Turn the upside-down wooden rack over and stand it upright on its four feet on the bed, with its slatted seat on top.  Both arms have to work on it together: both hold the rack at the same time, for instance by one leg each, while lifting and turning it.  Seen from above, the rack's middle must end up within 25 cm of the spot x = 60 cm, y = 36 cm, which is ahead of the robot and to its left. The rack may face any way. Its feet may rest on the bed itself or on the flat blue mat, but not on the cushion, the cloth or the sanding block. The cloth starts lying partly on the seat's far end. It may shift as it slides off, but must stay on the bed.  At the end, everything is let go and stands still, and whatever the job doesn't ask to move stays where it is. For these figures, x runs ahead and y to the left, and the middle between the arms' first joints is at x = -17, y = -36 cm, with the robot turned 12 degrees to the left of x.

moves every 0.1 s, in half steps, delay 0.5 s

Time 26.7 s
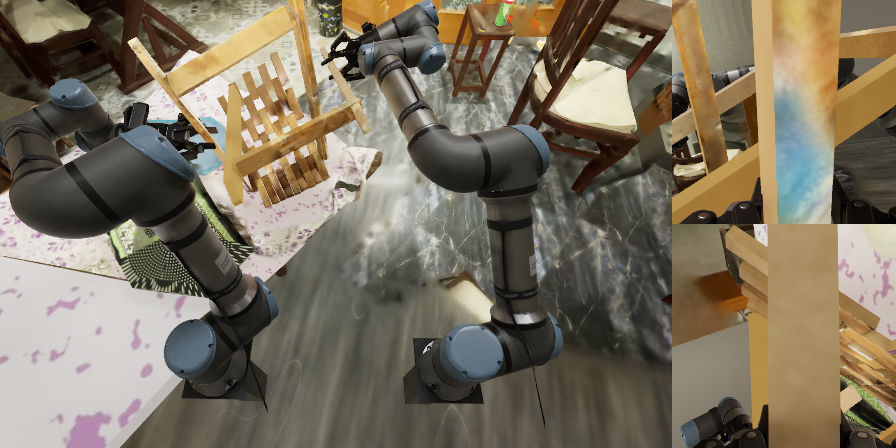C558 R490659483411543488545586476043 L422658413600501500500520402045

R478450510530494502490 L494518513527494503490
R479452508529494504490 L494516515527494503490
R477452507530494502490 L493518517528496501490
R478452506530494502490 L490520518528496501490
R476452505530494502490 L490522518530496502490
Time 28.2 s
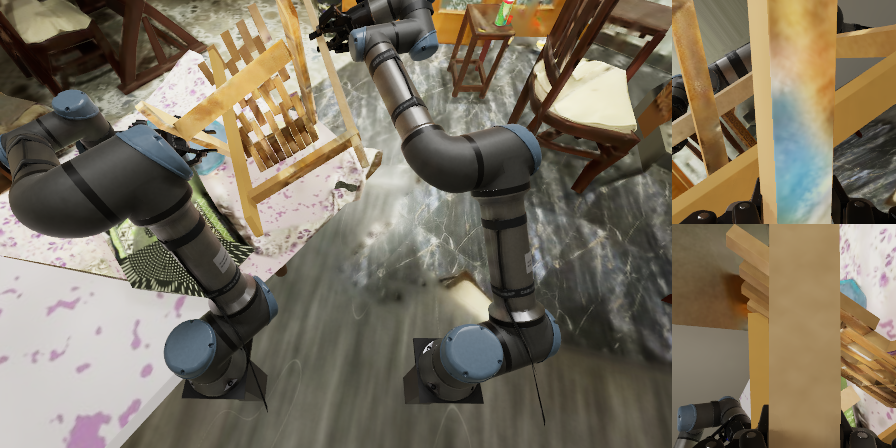C558 R482641488409542500542589517043 L419666418600504508505559420045

R471446487532494501490 L481524533530496500490
R472450488528494501490 L483520530526496500490
R473452486528494501490 L482520531526496500490
R471452485528492501490 L481520533528496501490
R470450485530492500490 L480520535530496500490
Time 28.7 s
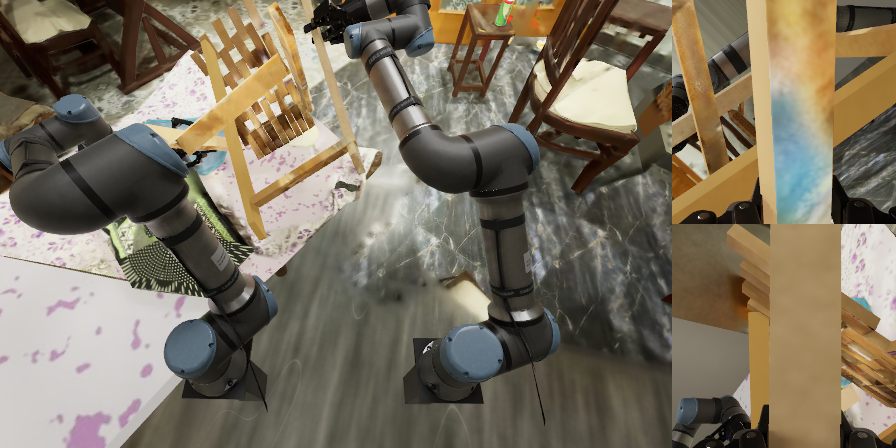C558 R479635488409542504541586531043 L416669422599503511506570429045

R469450482530492500490 L479520539530496500490
R472456484527492499490 L481516533526496500490
R473456482529492499490 L480514535526496500490
R473458482529492499490 L480514537528496501490
R472456479530490500490 L479514539530496502490
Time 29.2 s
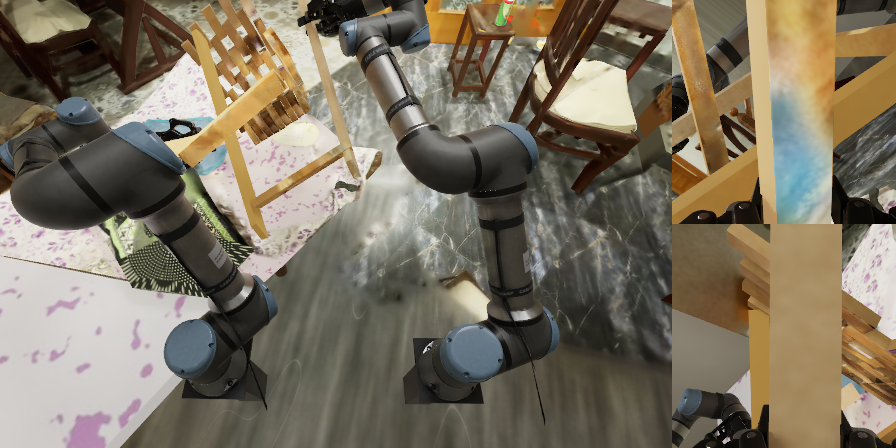C558 R475629487409541507540580544043 L414673426599501513507580440045

R470454478530490500490 L478514541531496503490
R476462481524492500490 L483512534525498502490
R476464481526492500490 L480510535525498502490
R474462480526490500490 L480508537527498503490
R473462477529490499490 L479506539529496504490
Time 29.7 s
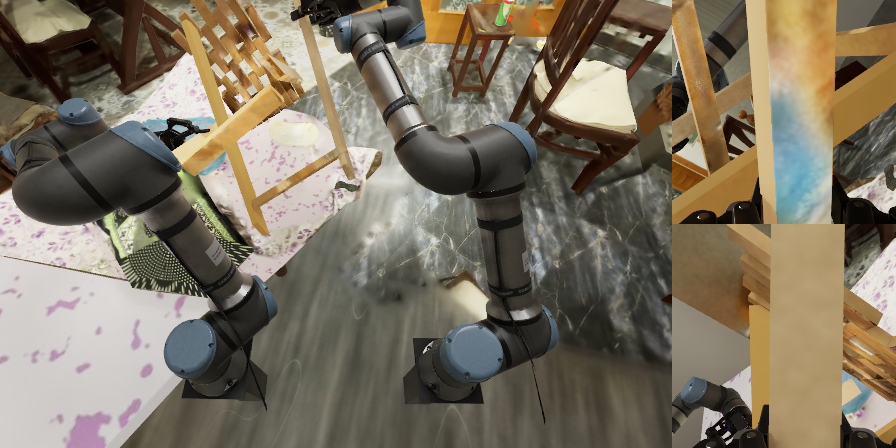C558 R472624485409541509539574555043 L411675430599500515507587451045

R474462475530490500490 L475506542531496503490
R478466480524492500490 L480504535525496502490
R479468478524490500490 L480500535527496503490
R481470479524490500490 L478498536526496505490
R479470478526490500490 L477496538528496506490
